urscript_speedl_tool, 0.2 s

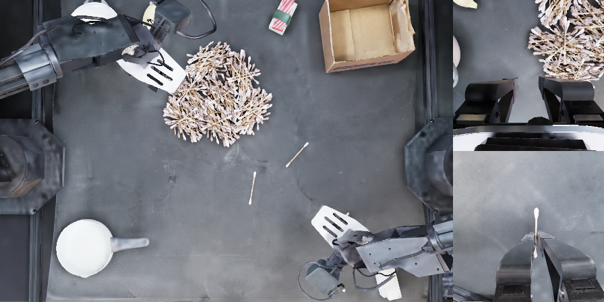R 230 834 -119, 2 100 2, -78 1 63, 1. L -153 754 179, 1 100 -1, 83 -1 -56, 25. Camera 858, -1 100 5, 100 1 0

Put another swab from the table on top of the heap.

speedl(in_tool([-0.001, 0.110, -0.145, 0.02, -0.01, 0.26]), a=5) # right
rq_move(255) # right
speedl(in_tool([-0.127, -0.275, 0.003, 0.00, 0.00, 0.00]), a=5) # left
rq_move(155) # left
